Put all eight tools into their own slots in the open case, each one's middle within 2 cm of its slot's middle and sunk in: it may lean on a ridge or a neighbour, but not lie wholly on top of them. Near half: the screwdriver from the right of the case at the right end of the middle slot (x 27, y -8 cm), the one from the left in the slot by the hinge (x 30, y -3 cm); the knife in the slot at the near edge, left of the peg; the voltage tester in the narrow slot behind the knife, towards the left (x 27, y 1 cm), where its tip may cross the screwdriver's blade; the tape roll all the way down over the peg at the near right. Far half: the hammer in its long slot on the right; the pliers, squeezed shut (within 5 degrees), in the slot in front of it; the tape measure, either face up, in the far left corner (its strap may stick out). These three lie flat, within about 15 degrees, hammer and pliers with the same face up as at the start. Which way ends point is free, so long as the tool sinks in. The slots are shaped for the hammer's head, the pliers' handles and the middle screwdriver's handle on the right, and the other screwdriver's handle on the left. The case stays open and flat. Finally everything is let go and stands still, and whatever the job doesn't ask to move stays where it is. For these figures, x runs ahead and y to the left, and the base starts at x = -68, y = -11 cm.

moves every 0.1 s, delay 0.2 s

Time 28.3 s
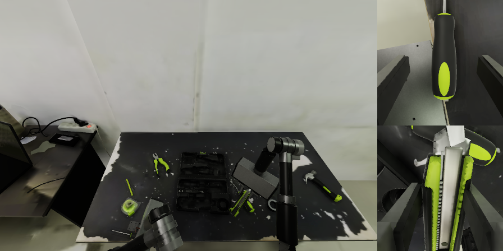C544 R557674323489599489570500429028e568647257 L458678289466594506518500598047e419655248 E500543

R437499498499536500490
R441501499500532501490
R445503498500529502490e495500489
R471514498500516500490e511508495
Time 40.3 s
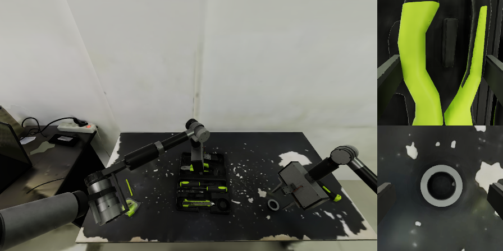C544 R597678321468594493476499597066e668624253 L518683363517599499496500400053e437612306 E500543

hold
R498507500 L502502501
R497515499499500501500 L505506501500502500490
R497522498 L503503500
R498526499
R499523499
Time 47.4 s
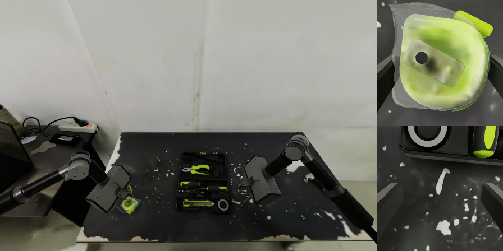C544 R561672326471596501498499600056e643636271 L438680318532594488465499406058e347627273 E500543

R560501513499517495500 L543491540500467500490
R559500513499517496500e521491482 L546497541500466500490e548517518
R560500513499517496495e519491484 L548498542501465499490e553517516
R559500513499517495495 L547498541501465499490
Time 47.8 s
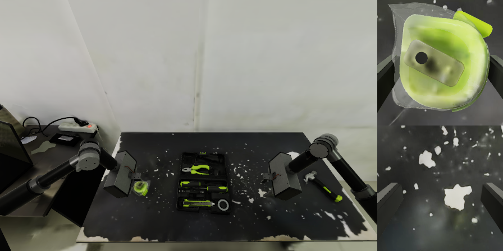C544 R586672332479597506522499597056e655632264 L452673333533594503508500400058e360631281 E500543

R560500513498517495500 L547498541500466499490
R559499513498516496500 L546499542500466499490
R559499514498516496500 L547499541500465500490
R560500514497517496500 L548498541500465500490e578497510
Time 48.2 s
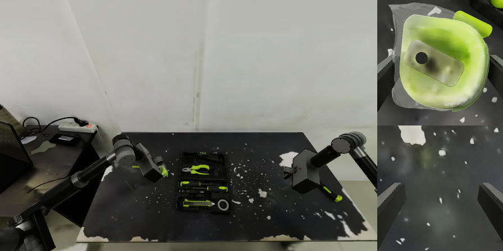C544 R612672338487599508546499589052e663627259 L471673353527594520560500420058e385636287 E500543

R558500513497517497500 L547499540500465499490e576488511
R558499513497517497500 L548498540500465499490
R558499513497516496500 L542501537500469500490
R558499514497516497500 L541501534500471500490
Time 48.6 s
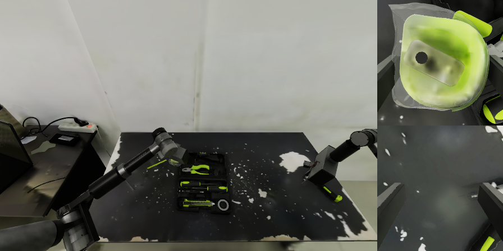C544 R634673343493600506565500576052e668623257 L487673368514594531590501457058e413635292 E500543

R551503512497515498495 L524511519500484500490e525471518
R544508510497513498495 L508520504500496500490e497488513
R524512506498507499500 L498516502
R507515502 L499509501
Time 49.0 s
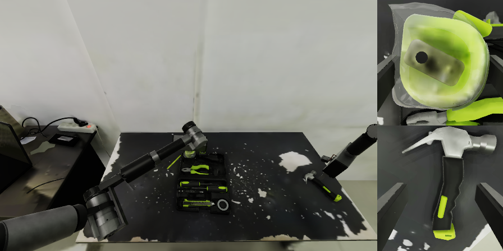C544 R661674349499600502582500557048e670619261 L503676382502594534600499496058e435621299 E500543

R500509500 L500503500
R499502500 Le497497504
Le497497504
hold
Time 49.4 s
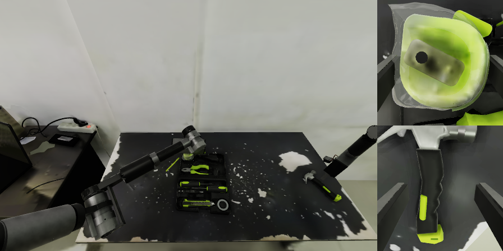C544 R665678350500600501585500553047e670619262 L502681382500594534600501497058e434621300 E500543

hold
hold
R497508498501499500500 L500506499
R494515497501497499500 L500512498
R494522497 L499514498
